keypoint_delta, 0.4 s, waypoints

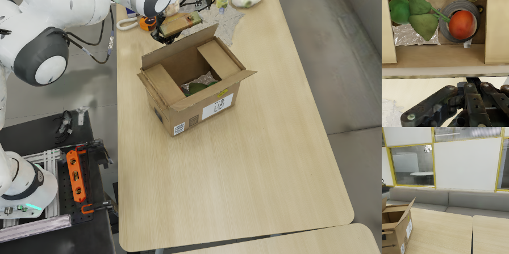R -74 876 792, 2 100 -2, -87 1 -50, 0. Camera 1206, 1 89 45, 100 -1 0

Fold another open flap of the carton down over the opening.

R533547464495500506496500506
